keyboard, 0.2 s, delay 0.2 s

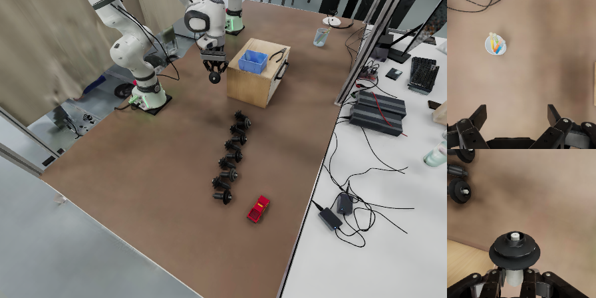R -57 680 965, -6 100 -5, -99 -5 12, 27. L 563 398 1591, 1 100 -5, -50 -4 -86, 88. Camera 858, -2 82 57, 100 2 0

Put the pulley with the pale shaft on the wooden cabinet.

R> d26 r30 w28 q15 l1 x27
